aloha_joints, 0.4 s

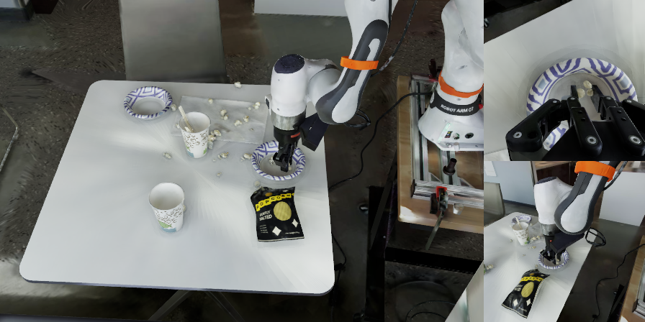R joints 25 21 3 -136 1 156 42, 433 236 29, -3 0 -100, 26 97 -1, 25. Camera 351 1224 1105, 14 -66 -73, -98 -20 0
[0.445, 0.373, 0.050, -2.380, 0.012, 2.717, 0.734, 0.29]

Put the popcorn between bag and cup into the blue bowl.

[0.457, 0.368, 0.033, -2.400, -0.017, 2.759, 0.745, 0.01]
